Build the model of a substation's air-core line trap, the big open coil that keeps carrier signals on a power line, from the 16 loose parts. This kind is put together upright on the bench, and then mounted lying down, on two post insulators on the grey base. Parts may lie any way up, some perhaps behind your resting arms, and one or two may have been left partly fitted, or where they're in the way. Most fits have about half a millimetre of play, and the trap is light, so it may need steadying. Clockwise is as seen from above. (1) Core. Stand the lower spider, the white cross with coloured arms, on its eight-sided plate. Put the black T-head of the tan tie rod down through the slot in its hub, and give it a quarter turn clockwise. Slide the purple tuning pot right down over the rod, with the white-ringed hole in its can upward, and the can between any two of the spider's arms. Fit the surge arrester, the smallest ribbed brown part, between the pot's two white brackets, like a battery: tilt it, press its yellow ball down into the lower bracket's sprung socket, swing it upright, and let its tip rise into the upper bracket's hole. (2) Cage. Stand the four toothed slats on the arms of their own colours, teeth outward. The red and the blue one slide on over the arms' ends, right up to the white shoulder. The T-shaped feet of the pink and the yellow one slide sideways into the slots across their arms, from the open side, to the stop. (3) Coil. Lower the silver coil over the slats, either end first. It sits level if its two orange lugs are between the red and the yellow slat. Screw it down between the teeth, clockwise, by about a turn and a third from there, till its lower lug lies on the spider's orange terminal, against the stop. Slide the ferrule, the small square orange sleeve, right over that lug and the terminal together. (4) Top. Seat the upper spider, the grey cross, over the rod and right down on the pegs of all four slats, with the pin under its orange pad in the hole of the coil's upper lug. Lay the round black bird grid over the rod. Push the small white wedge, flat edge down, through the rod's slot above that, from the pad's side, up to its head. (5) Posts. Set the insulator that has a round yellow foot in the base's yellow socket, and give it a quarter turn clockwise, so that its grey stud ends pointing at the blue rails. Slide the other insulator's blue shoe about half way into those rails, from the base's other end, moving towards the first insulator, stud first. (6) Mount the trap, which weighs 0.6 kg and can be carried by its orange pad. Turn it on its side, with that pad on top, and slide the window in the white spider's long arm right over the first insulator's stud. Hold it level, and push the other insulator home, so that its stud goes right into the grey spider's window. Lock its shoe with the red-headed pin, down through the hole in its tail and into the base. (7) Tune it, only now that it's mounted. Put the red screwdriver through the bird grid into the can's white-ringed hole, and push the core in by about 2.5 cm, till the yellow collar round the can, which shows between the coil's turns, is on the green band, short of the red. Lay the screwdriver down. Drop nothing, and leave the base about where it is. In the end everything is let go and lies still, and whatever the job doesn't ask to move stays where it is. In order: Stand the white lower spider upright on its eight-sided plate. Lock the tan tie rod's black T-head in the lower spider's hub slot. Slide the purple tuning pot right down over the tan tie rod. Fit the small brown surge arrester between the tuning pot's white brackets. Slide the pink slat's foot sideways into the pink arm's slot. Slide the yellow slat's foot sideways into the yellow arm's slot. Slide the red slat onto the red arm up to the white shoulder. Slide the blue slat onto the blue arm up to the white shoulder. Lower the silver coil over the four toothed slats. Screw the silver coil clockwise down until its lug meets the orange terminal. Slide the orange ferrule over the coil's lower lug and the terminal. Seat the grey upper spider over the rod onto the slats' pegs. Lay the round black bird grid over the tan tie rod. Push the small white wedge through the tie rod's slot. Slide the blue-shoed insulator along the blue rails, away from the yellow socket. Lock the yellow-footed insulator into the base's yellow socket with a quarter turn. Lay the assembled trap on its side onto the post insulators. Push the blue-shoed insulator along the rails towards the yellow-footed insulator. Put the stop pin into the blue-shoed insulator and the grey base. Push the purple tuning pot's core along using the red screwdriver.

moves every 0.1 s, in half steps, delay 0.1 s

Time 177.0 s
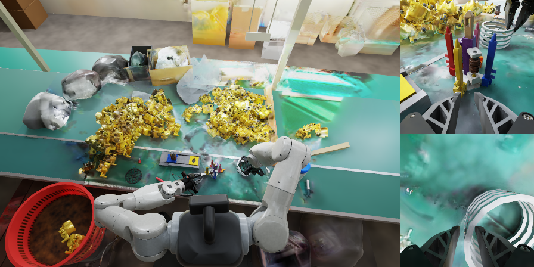C557 R575815383505600508434498575023e580680344 L498812374572547550557500418017e397736307

R499498504
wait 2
R501500503499500502478
R501500503499500502478
R503500499500500500490
R501500498498500499495
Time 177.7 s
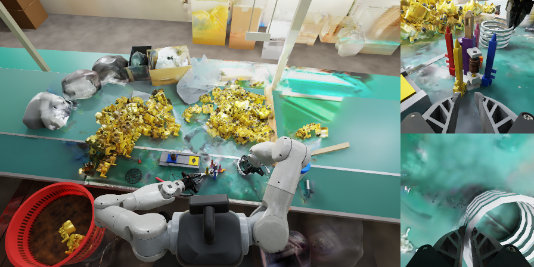C557 R575814383505600508434497575006e580680344 L498812374572547550557500418017e397736307

R501500498498500499495
R500500500500500500495
hold
hold
hold
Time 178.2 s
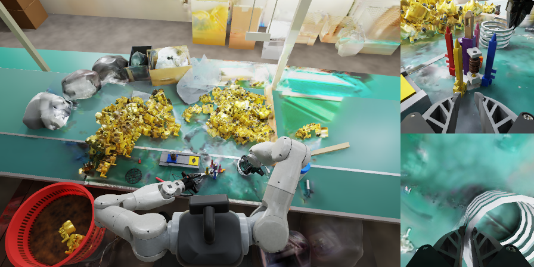C557 R575814383505600508434498575006e580679343 L498812374572547550557500418017e397736307

hold
R500488500
R500476500
R495448503500492500495
R491430503498482499495
R480402510498460499495
R468384513496440499495
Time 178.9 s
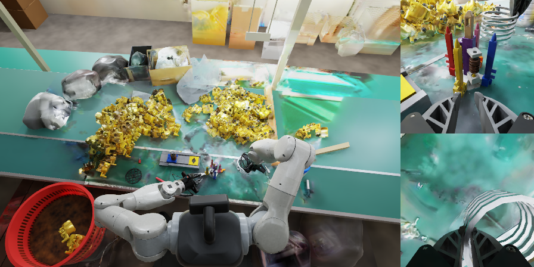C557 R573803383505600506426499567006e579671340 L498812374572547550557500418017e397736307

R461378516496430499495
R458380518496426499495
R442394521496424499495
R431406523498424499495e499472472
R408436528497424501495e497496497
